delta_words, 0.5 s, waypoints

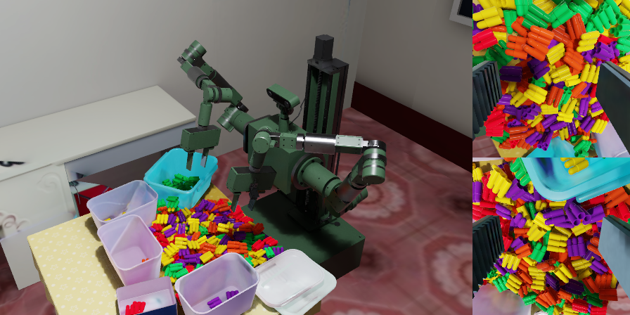R -154 1054 1491, -19 97 -18, 71 26 65, 63. L 21 1052 1243, -25 96 -9, -87 -27 -42, 62. Base. Camera 1306, 0 56 83, 100 0 0

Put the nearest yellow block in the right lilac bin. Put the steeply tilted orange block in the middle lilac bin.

R right 53 down 79 near 68 tipnear 14 ccw 30 close 2 L left 73 down 98 away 8 tipnear 9 cw 23 tipright 4 close 1 B501500501
